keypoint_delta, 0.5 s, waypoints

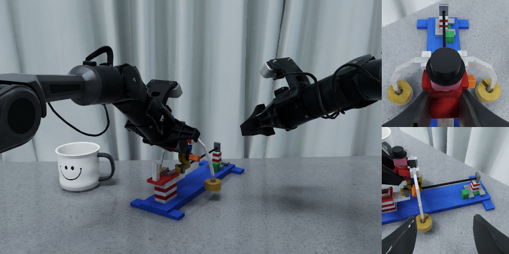R 125 202 751, -60 48 64, 72 -1 69, 52. L -28 255 783, 41 68 61, 84 -2 -54, 24. Camera 369, 0 27 96, 100 0 0

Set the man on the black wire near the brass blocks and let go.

R501500501497500495503501501 L513487519492491517512489503
